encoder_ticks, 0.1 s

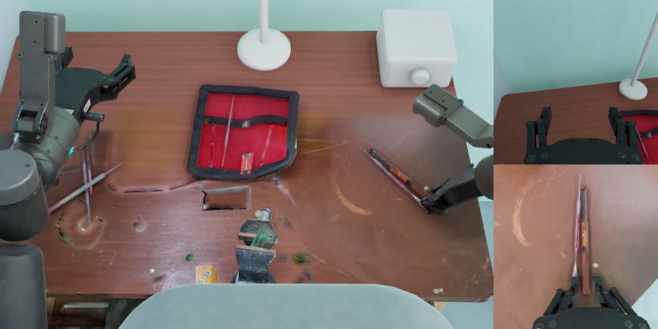R joints 71 58 -87 -94 66 52 13, 475 -225 16, 29 29 -91, 69 -72 -1, 19. L joints -10 10 -3 -116 -7 52 -9, 570 233 206, 95 -12 -29, -14 -99 -3, 72. Camera -1 4 857, 53 4 -84, 3 -100 -3
2858,2713,1053,982,2803,2637,2195,19,1932,2156,2014,726,1971,2642,1945,72

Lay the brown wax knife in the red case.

2853,2709,1049,988,2801,2631,2192,17,1932,2156,2014,726,1971,2642,1945,72
